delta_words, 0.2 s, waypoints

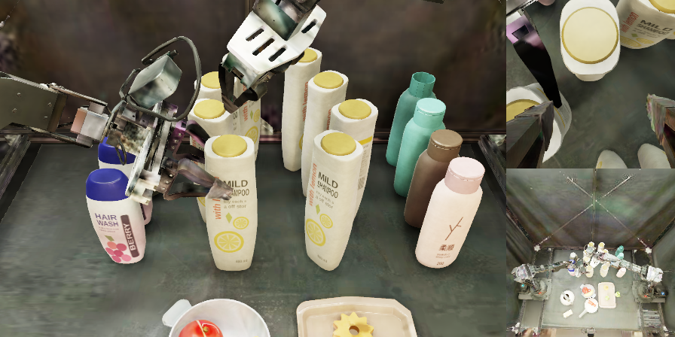R -14 320 503, -43 86 27, 53 0 85, 52. L -39 408 449, 90 43 -4, 4 1 100, 39. Camera 577, 0 66 75, 100 1 0

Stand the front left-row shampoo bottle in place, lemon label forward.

R tipaway 1 L left 2 down 2 near 2 cw 1 open 8
